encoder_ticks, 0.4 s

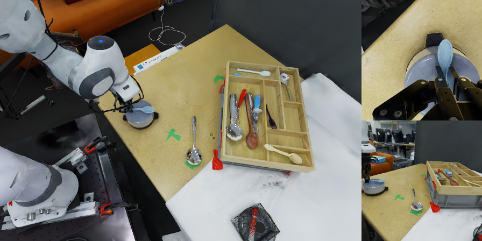R joints 42 9 -10 -156 5 165 55, 340 201 76, 0 0 -100, 49 87 0, 13. Camera 348 -286 791, 20 42 -88, 90 -43 0
2528,2152,1932,269,2104,3927,2673,13

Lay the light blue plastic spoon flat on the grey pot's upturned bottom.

2523,2153,1934,270,2106,3928,2663,0
